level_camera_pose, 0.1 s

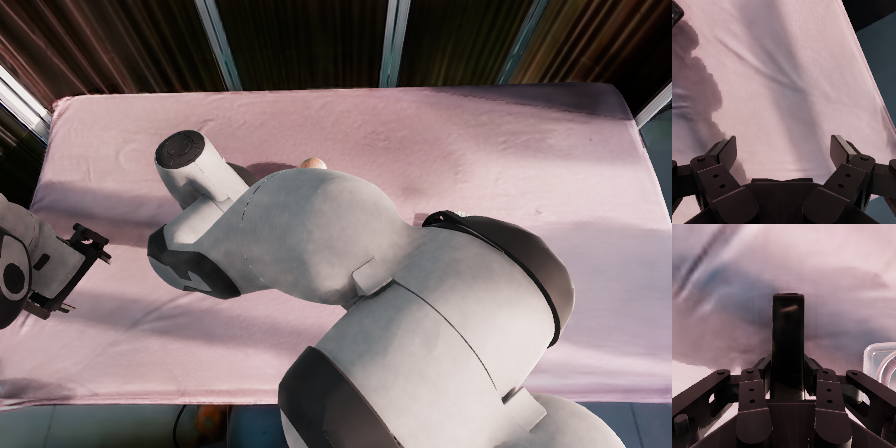R -211 810 313, 0 100 -2, 97 0 23, 21. L -414 682 193, 0 100 0, -47 0 -88, 82. Camera 846, -1 92 40, 100 1 0
R447702328500600498597500523021 L397670298500600500453500412082

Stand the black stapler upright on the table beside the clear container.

R447703329500600499597500523000
